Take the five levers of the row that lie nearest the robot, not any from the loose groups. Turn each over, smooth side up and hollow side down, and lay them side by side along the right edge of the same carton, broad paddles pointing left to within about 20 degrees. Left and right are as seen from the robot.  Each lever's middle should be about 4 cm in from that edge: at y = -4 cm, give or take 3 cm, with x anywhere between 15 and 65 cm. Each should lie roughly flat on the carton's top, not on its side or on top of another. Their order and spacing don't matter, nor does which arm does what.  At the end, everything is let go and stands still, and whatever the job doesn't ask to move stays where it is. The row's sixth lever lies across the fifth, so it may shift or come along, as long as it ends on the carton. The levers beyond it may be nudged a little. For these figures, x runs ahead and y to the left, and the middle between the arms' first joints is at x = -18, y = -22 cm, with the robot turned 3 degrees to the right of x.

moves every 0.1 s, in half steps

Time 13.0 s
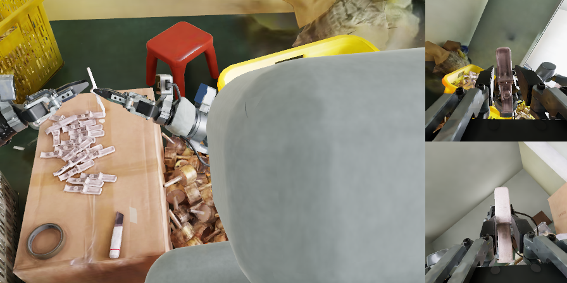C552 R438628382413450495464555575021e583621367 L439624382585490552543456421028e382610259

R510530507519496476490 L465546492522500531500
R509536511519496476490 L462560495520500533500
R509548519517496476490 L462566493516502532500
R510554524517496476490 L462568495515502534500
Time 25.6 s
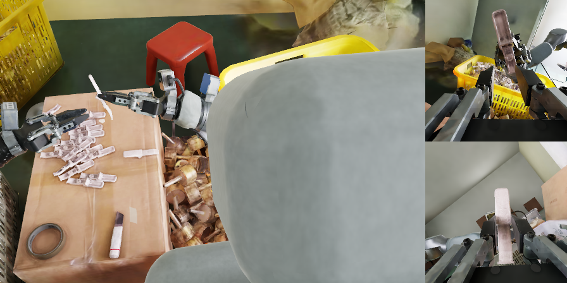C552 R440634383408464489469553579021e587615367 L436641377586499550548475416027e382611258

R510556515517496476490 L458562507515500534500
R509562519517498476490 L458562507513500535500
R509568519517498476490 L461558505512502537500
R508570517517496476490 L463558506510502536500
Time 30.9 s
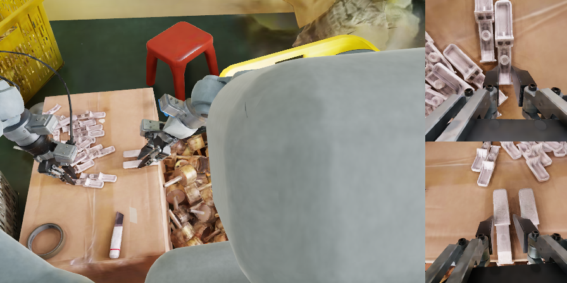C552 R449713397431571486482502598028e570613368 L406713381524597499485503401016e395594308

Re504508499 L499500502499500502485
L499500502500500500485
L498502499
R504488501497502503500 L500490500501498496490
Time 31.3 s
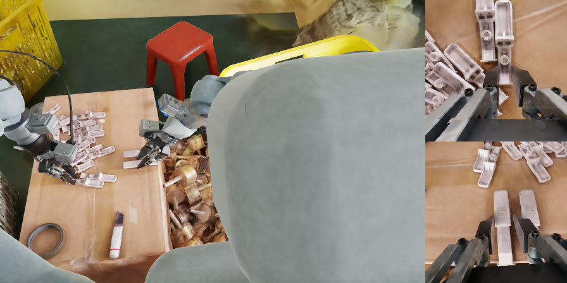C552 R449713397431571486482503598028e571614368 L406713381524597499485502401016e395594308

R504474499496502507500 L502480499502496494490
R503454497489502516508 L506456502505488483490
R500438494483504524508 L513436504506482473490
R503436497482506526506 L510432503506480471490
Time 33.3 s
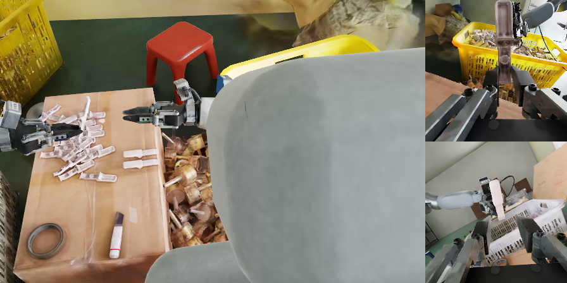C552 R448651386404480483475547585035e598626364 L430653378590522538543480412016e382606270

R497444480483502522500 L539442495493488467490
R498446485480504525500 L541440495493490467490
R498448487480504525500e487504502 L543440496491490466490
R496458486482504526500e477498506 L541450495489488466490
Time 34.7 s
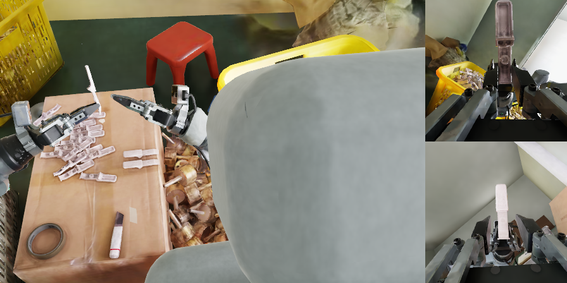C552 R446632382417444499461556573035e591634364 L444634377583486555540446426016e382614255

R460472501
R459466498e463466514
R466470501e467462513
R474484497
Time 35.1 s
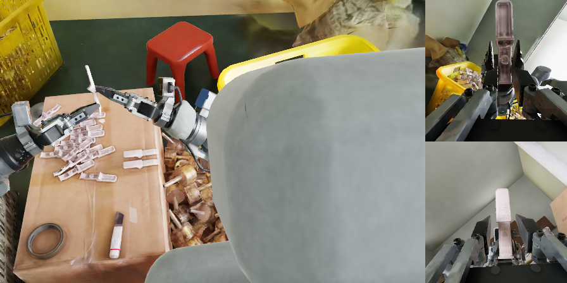C552 R439626382417444499461556573035e585629366 L444634377583486555540446426016e382614255

R480490498
R491496502499500498465
R498496499501500498465
R501498498500500500476
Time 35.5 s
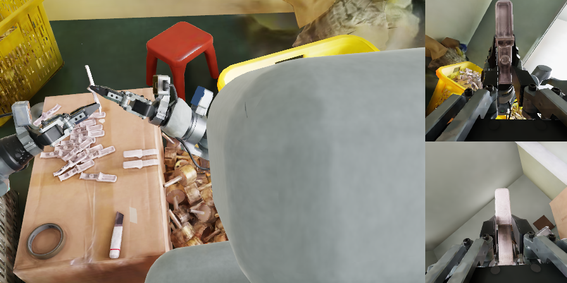C552 R437625382417444499461556573021e583628366 L444634377583486555540446426016e382614254

R500500500500500500479
R500500500500500500479
R500500500500500500479
L500500500499500502514
L500500500499500502512
L500500500500500500510
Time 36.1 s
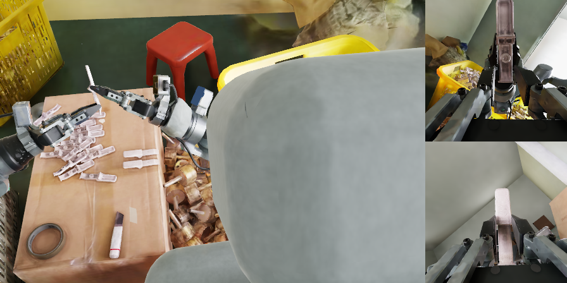C552 R437625382417445499461556573021e583628366 L444634378583487555540446426026e382614254

hold
L498496499
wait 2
R502500499501500496490 L493498496503500503500
R506502500504498495490 L488500492507502506500
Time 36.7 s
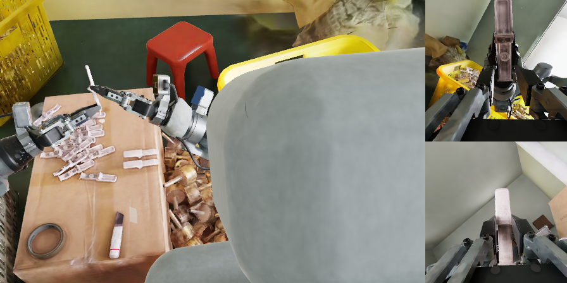C552 R437625382416446498462557573021e584626367 L444634377583487554540447425027e382614254

R508512500510496486490 L477510493516502517500
R510522503517496478490e513438504 L470522495521502527500
R513530506519498476490e513436504 L465534505522500531500
R510538503517496476490 L464544510522500531500
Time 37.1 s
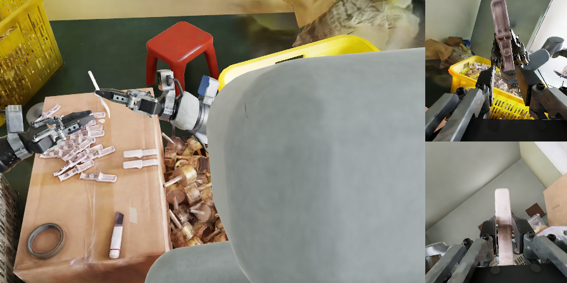C552 R439631382409459491467553578021e586617367 L439640376586496551547468418027e382613256

R510552503517496476490 L466552511520500533500
R512556508517496476490 L466558511515500534500
R514566510517496476490 L467554513513500535500
R513568512517498476490 L469554514513502535500
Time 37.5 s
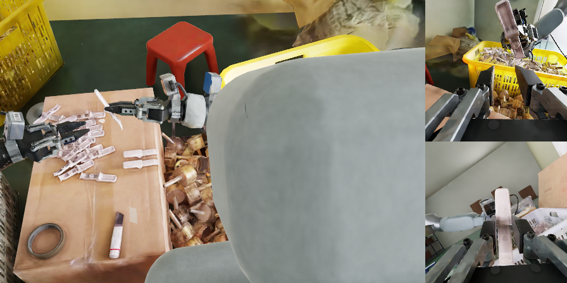C552 R441644383404476483473548584021e587611367 L432652378586512550551491415027e382610261

R511572512518498474490 L468550516513500535500
R508570507517496476490 L468554516510500536500
R508570507517496476490e498496499 L471550514508502538500
R508572507517496476490e500500500 L471550514506502537500
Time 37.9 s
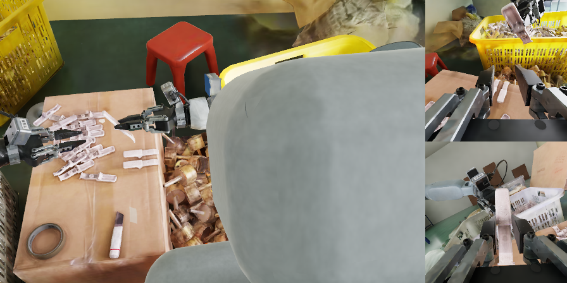C552 R444659384402496478479541589021e585607367 L426665380580532550550510414027e382609263

R509566511517496478490 L473546515504502537500
R508572509517496476490 L475550514500504537500
R506570508517496476490 L477548514498506535500
R508570507517496476490e489496501 L477550514496506536500
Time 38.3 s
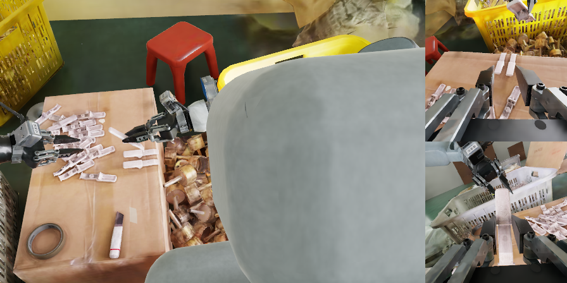C552 R446674385404516476482533593021e582605367 L421676383570554547541523412027e382606267

R508570507517496476490e491500502 L476554512494506536500
R506564508517498478490 L482552511492510533500
R505570506517496478490 L483556510488512534500
R505568504517496478490 L480556511488512534500
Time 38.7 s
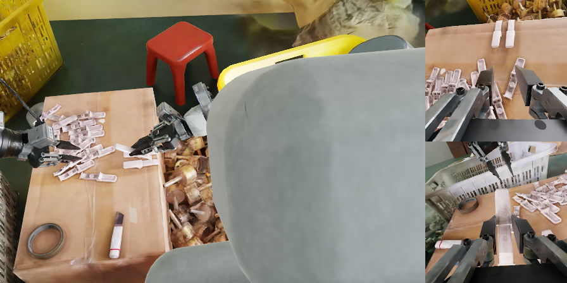C552 R448689387409534476484524596021e579604368 L417687385557573537527526407027e383601275

R505542506510498486490e498510501 L486534506492506519500
R503534503510498486490e502510501 L489530503491506516500
R502538507511500484490 L487538500488510521500
R500532500510496486490 L495528503490510520500
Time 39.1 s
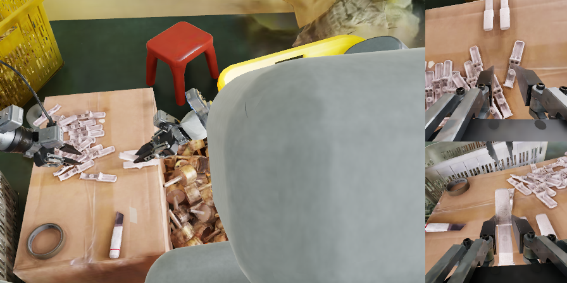C552 R449697387414546478485518597021e577605368 L415694386548583529518523404027e385597284

R500526500510496486490 L491526502491510518500
R503526505511498484490e498502499 L492524500489510518500
R502522501510498486490e504508501 L494520500489510516500
R496508499506500493490 L494514500493506510500
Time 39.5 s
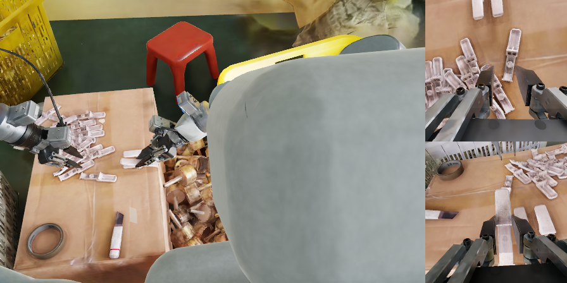C552 R449702388419556480485512598021e575604368 L414698386540589520508518402027e388594292

R499510498507498492490 L494512498492508512500
R501512498508496488490 L493514496489510516500
R501514498510496486490e496500499 L498512501489512516500
R502512501509498490490e506510502 L494510500490510512500
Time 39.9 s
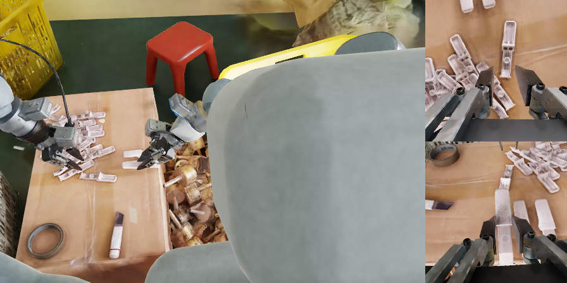C552 R450705389425564483483507598021e573602367 L414700386533594510499511401027e392591300

R497504497510498488490 L494510498487514515500
R501510498514496479490 L492510498484520520500
R497502497510496486490e488488499 L499504502490514512500
Re504506501 L495502503
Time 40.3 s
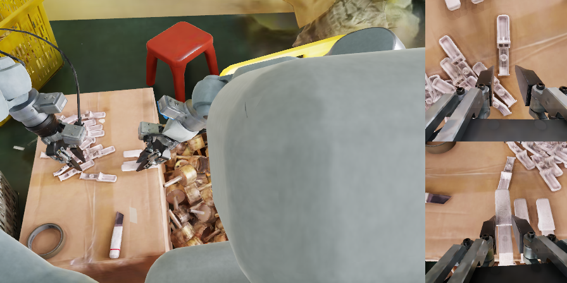C552 R450706389432572486482502598021e571600367 L413701386524597500488503401027e396589308

L492502498
hold
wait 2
R500510500 L505516497
R500520500 L513534498
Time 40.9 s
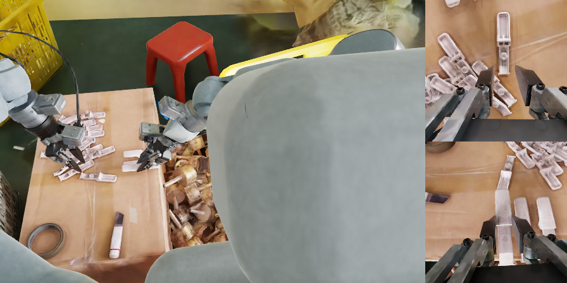C552 R450707389431571486482502598021e572602367 L413703386524597501489503401027e396590308

R500526500 L516544496
R500528500e512540503 L514544496
R500522500e515542504 L507536496
R498512499 L505530497
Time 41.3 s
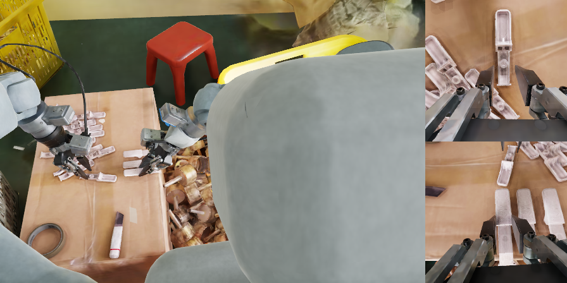C552 R450712388432572486482502598021e573608368 L415711385524597500489503401027e397593310

R498506501 L504520499
R499506502 L502514501
R499504502499500502514e508516500 L499506502499500502473
R499502502500500500507e508516500 L499502502499500502473
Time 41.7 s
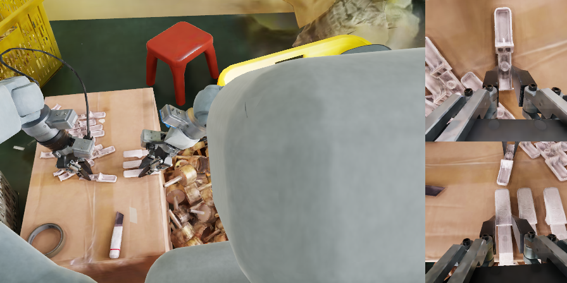C552 R450713388431571486482502598025e574610368 L416713385524597500488502401016e397594311

R499500502498502499505 L499500502500498500484
L499500502500498500485
L499500502500500500485
hold
R502486501497500503500 L499490502501496498490
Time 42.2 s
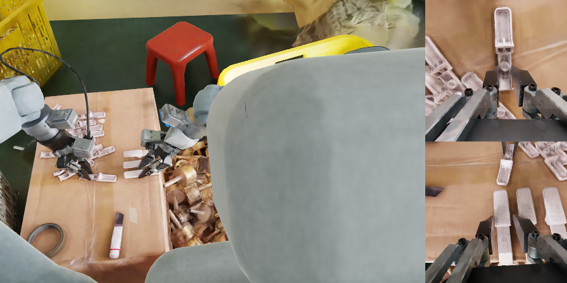C552 R450713388431571486482503598028e575611368 L416713385524597500489502401016e397594311

R502472501496500507500 L502478501502494494490
R502454501491504516508 L504456501505488483490
R501440498485504523508 L510438503506482473490
R503438497482504526506 L508432502507480469490
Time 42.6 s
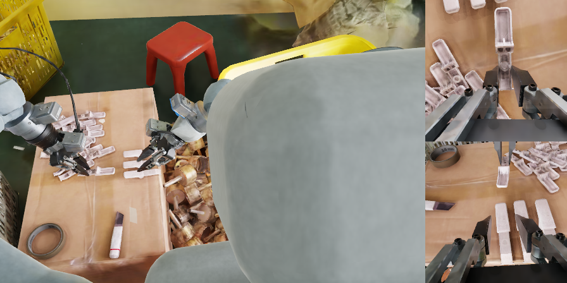C552 R450703388423561482484509598034e582612368 L417704384538593505500505400016e393594304

R501440496480504525500e547528495 L509432505507480469490
R502442494480504525500e543528494 L510432501507480469490
R499438496482504526500 L510432501508482467490
R502440494483504524500 L515432498506484466490
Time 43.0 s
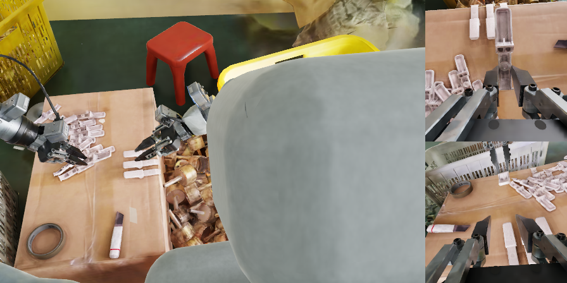C552 R450690387412543477485520597035e590617366 L420691383557581514515507401016e388597293

R500440494482504526500 L513434500503484468490
R500440492482504526500 L515432500503484468490
R502442492482504526500e521508494 L513434500503482468490
R500438492482504526500e516504496 L516434496502484465490
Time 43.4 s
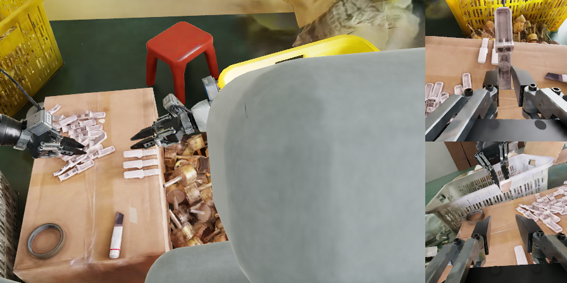C552 R450677386405521476483530594035e595621365 L423678382573564524528503404016e385600284

R502446492483504522500 L521434494500486465490
R500444494483504524500 L520438495499486466490
R498440491480504525500 L521438494497486466490
R498440491480504525500e507504498 L523438492497488466490
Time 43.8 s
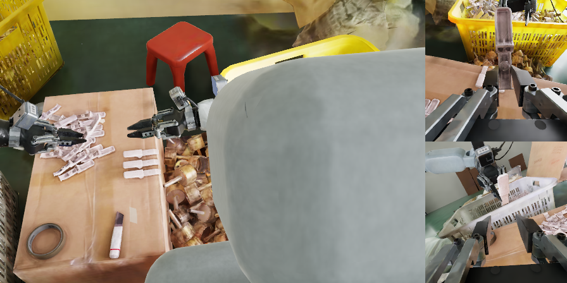C552 R449664385402500478480540590035e598624364 L427665381584544532538493408016e383603277

R500440492482504526500e502496501 L523438492498488464490
R499448489485502523500 L526438491495488465490
R497444489483502522500 L526440491494488465490
R498440491481504524500 L527436493494488465490
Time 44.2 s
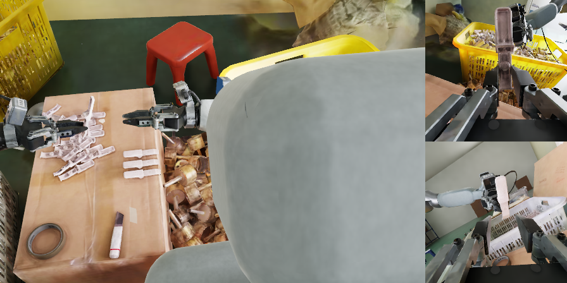C552 R449651384403481482475547585035e599626363 L432652380589522539543479412016e382607270

R498438491482504526500e493502502 L527440493493490467490
R496446491482504526500e484498504 L531438492493490467490
R492458485483502522500 L533438493491488466490
R491460487483502524500 L533442493491488466490
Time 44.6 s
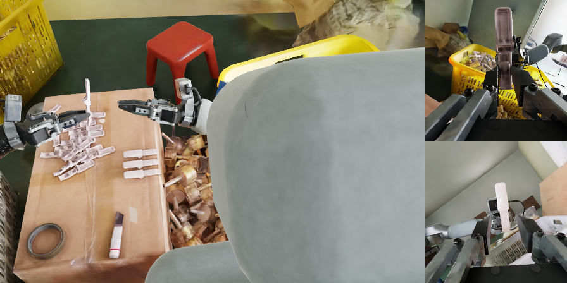C552 R448640384408464489470552580035e598628363 L437641379589505546544464418016e381610262

R493462490482504526500 L535448495491490466490
R492470491482504526500e467514505 L532460497489490466490
R492474491482504526500e460508507 L530470498487490467490
R489494488490500512500 L520488497491494481490
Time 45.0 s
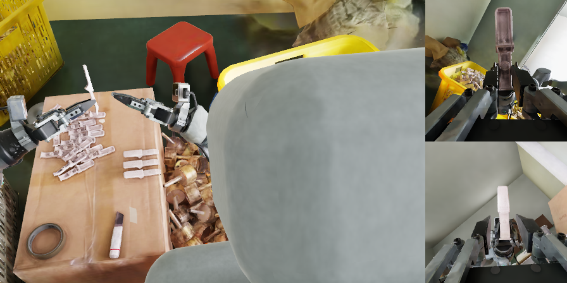C552 R447632382417445499461556573035e592633364 L443632379583487554540447425016e382613256

R495504494 L512498495
R500504500
hold
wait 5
R480486498
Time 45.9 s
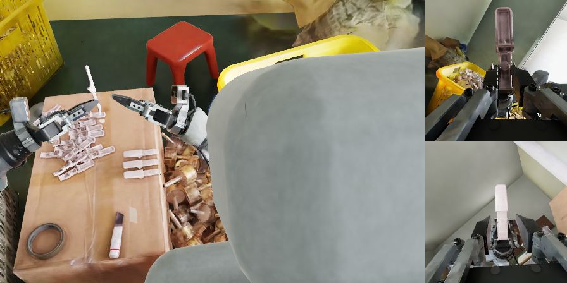C552 R446632382417444499461557573035e591633364 L444632378583486554540446426016e382613255

R461472499
R457464496e463466514
R465468500e467462513
R473482498503500497500
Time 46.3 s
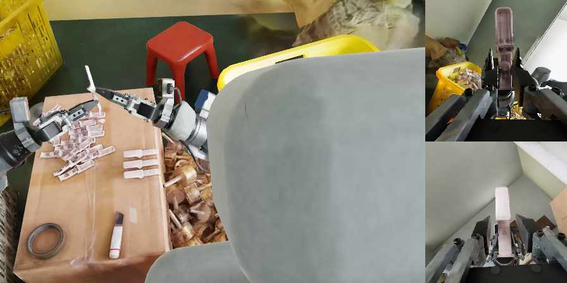C552 R438627382417444499461557572035e585629366 L444632378583486554540446426016e382613255

R484488499
R494490500500500500465
R495494496500498500465
R499496498500500500476
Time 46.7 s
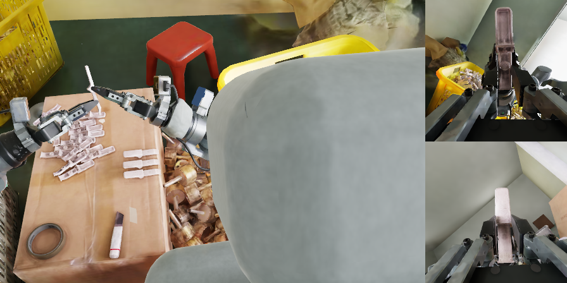C552 R437626382416445499462557572021e584628366 L443632378583486555540446426016e382613255

R499496498500500500479
R499496498500500500479
R499496498500500500479
L502500501500500500514
L502500501500500500512
L502500501500500500510
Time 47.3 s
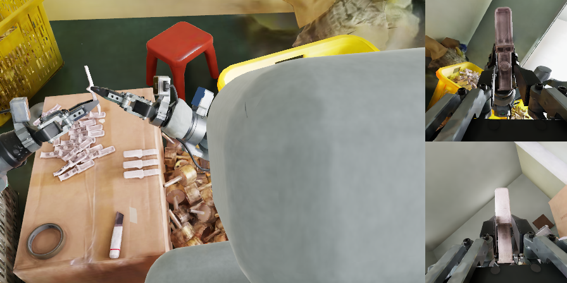C552 R437626382416445499462558572021e584627366 L444632378583486555540446426026e382613255

hold
hold
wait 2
R504502501503500497490 L492502493500502506500
R508504502506498493490 L481506488501502511500
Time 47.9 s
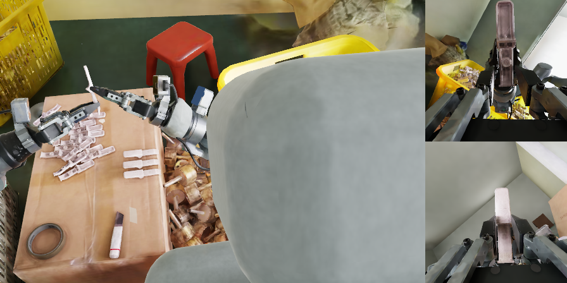C552 R437626382416446498462557573021e584625367 L443633377584489554540447426027e382614254

R512518503513496483490 L462518493502500521500
R512532503520496473490e515430504 L456538500503500534500
R513540504520496473490e514432502 L448542506503500534500
R513544500520494475490 L447546510502500530500
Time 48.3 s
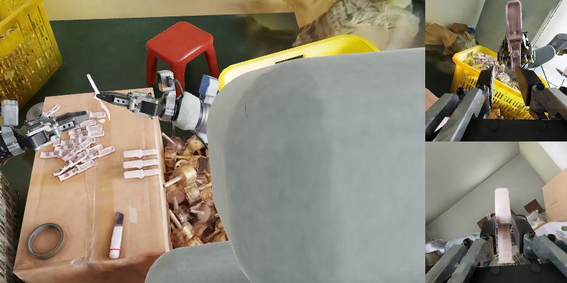C552 R439633381408462489468553579021e587615367 L435642377585507553550458425027e382614254

R510540501514496479490 L457540511500500523500
R511546505514498481490 L459540511499500525500
R513562500517498478490 L455550510498500529500
R512556501514498481490 L460538509500500523500
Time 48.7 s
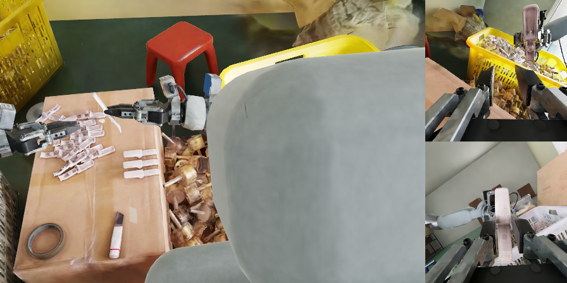C552 R441643381404477483474548584021e587610367 L427652379582523552557467425027e382612257

R514556502514496481490 L462540510498500522500
R512568501517496478490e506494500 L459548511497500526500
R510564501514498479490e506500500 L461542512497500524500
R512560503511498482490 L459546511495500524500
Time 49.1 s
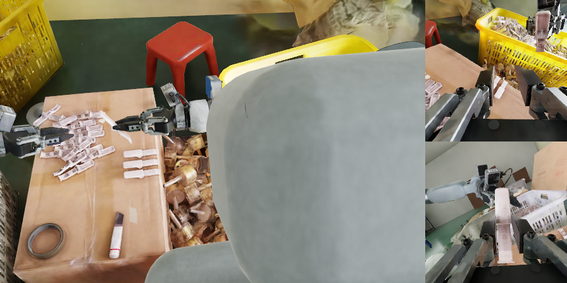C552 R443655380403491479478543587021e588608367 L421660380578537551561475425027e382611260

R513572500514496479490 L457554511494500527500
R510566501514498481490 L462548510495500524500
R509562498514498481490 L464546508493500523500
R509570496517496478490 L462556510492500527500
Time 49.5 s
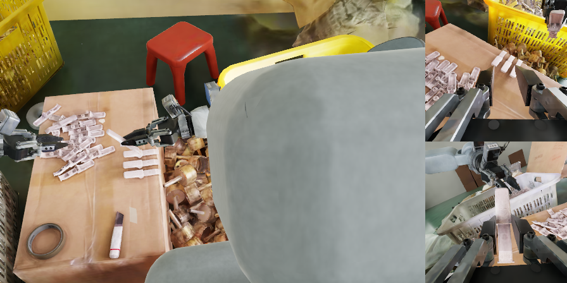C552 R446669380403507477481537591021e586605367 L414670382570552548564483425027e381609264

R509564496514496479490e496500501 L466550509493500523500
R508564500514496479490e498508501 L467550507491502522500
R508566502514498481490 L464558508488502526500
R506562500513498483490 L469552508491502524500
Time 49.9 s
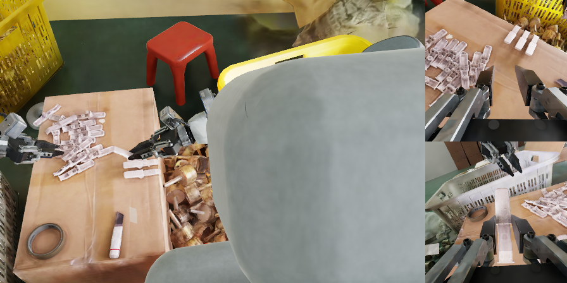C552 R448684380406526476484528595021e584604367 L406682384559568543565491425027e382606271

R507566496515496477490 L472554504488502526500
R507564498517496476490 L472556504488502526500
R505546497513496483490e494504500 L480542505490502520500
R505540497511496482490e500508500 L484536499488502519500
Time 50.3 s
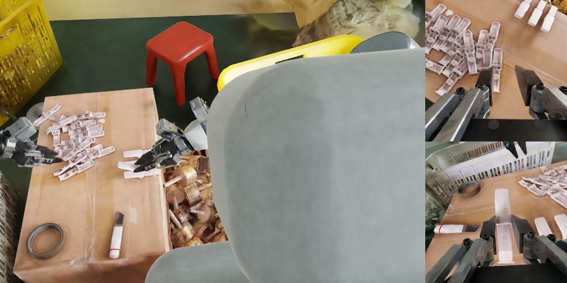C552 R450696380412542477485520597021e580602367 L402692385547580536565496424027e383603277

R502534501511498482490 L485534500489504522500
R499528498511496484490 L489528501490504520500
R501520496508496488490 L494518500492502512500
R504518501510498486490e502502501 L496514501492504512500
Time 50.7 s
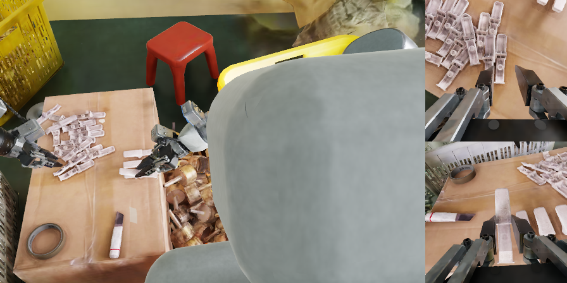C552 R451702380418553479484514598021e577600367 L400697385538588530563499422027e384600282

R504518501510498486490e504504499 L492516498491504516500
R497510497507498490490 L496514501491504516500
R499516498510496488490 L496512499492502514500
R499508498507496492490e502506501 L498508499495502509500
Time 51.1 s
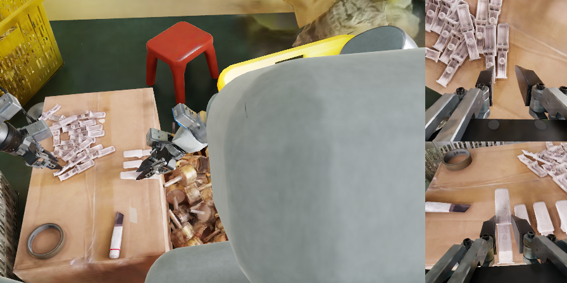C552 R451705380423562482483509598021e575599367 L400699386529593524561501421027e386598287

R504512501511498484490e500500500 L497510497491506516500
R501512502517498478490 L495514496484508527500
R495504494513496483490 L502504501488506519500
R495498494506496495490e498502499 L500500500496502507500
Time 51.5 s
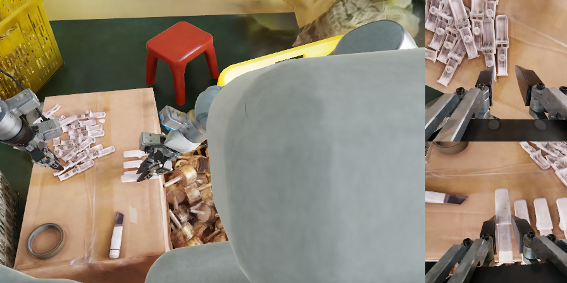C552 R451706380431571486482502598021e573596367 L400701386518597516557503418027e388594292

Re512514503 L495502496
L496502499
L496502499
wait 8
R501510502 L506516502
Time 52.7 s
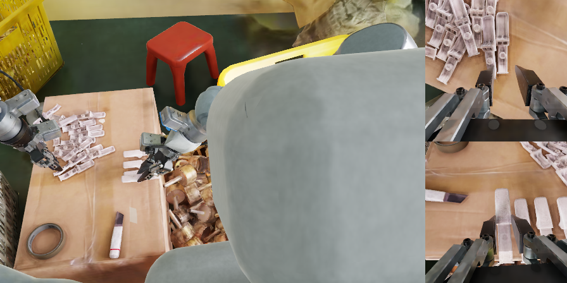C552 R452707380431571486482502598021e574599367 L399702385517597515558503418027e388594293

R501520502 L513532504
R500526500 L518540503
R499528498e511540505 L517540505
R499522498e515542504 L513534504
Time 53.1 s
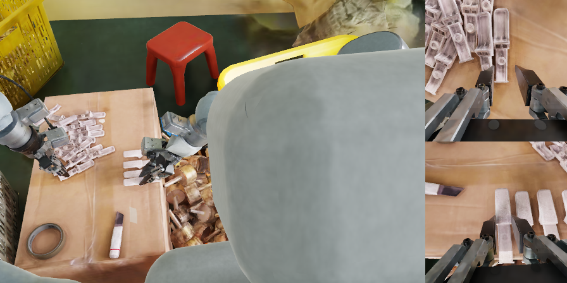C552 R452711381432572486481501598021e575603367 L401709386517597515558503418027e389596295

R497512497 L507526504501502498500
R498508499 L505514506
R498506499 L505512504
R498504499500502500514e508518500 L505504504502500499473
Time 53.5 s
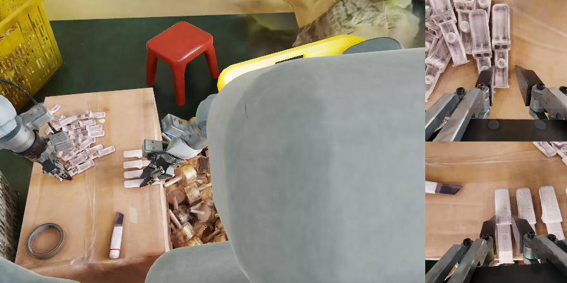C552 R452713381432572486482502598021e576606368 L401713386517597515557502418022e389598297

R498502499500502500507e508516500 L503500503502502499473
R499498498498500501506 L504498501501502498484
L504498501501500498484
L504498501500500500484
